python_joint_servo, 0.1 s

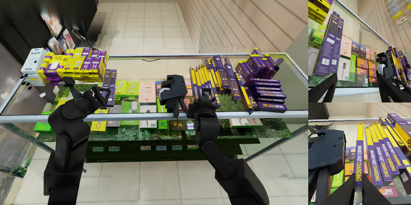R joints -61 27 40 -96 -28 -41 69, 734 -217 45, 93 -5 -37, -6 -100 -1, 10. L joints 67 -15 -20 96 41 58 -85, 702 162 121, 82 -38 -44, 1 -75 67, 66. Torso joints 100. Base. Camera 344 -25 567, 59 -1 -81, -1 -100 1
right.servo_j([-1.066, 0.476, 0.703, -1.667, -0.490, -0.709, 1.203])
right.gripper.move(0.010)
left.servo_j([1.167, -0.256, -0.354, 1.678, 0.710, 1.009, -1.481])
left.gripper.move(0.066)
torso.move(0.100)
base.move(0.000, 0.000, 0.000)

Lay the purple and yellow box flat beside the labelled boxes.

right.servo_j([-1.156, 0.470, 0.703, -1.661, -0.490, -0.719, 1.274])
right.gripper.move(0.004)
left.servo_j([1.204, -0.256, -0.414, 1.646, 0.750, 1.042, -1.436])
